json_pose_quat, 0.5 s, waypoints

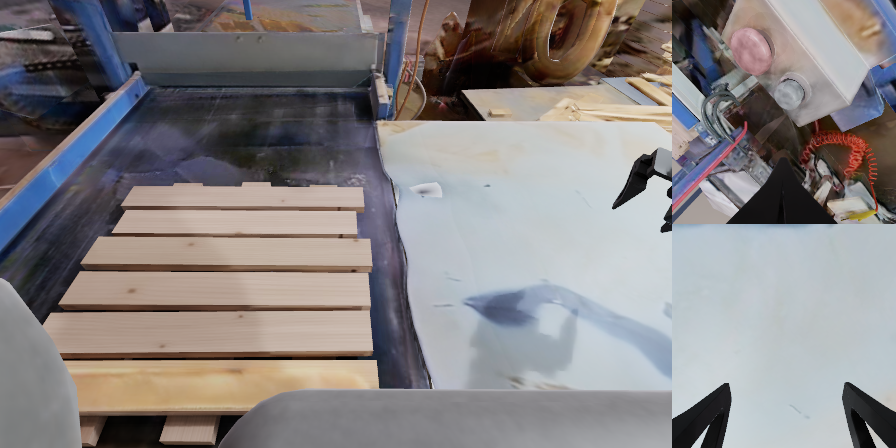R 450 -432 138, 15 7 -99, 57 81 15, 70. L 228 781 195, 19 54 -82, -64 -56 -53, 0. Base. Camera 64 60 505, 70 0 -71, 0 -100 0
{"right": {"position": [0.450, -0.432, 0.138], "rotation": [0.060, 0.306, 0.948, 0.058], "gripper": 0.070}, "left": {"position": [0.228, 0.781, 0.195], "rotation": [0.303, -0.883, 0.358, 0.013], "gripper": 0.000}, "base": [0.000, 0.000, 0.000]}

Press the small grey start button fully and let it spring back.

{"right": {"rotation": [0.056, 0.301, 0.950, 0.061]}, "left": {"position": [0.253, 0.797, 0.160], "rotation": [0.301, -0.883, 0.359, 0.016]}}
